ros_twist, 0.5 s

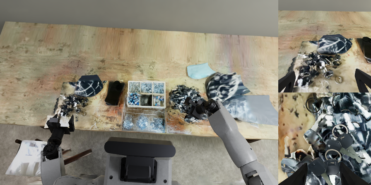R 489 -305 42, 15 33 -93, 90 -43 0, 48. L 367 427 174, 94 -2 -34, -1 -100 3, 89. Camera 73 3 1331, 37 2 -93, 7 -100 1

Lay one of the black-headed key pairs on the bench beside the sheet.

right_twist: {linear: {x: -0.109, y: 0.154, z: 0.032}, angular: {x: -0.03, y: 0.02, z: 0.45}}
right_gripper: {position: 0.030}
left_twist: {linear: {x: 0.000, y: 0.000, z: 0.000}, angular: {x: 0.00, y: 0.00, z: 0.00}}
left_gripper: {position: 0.089}
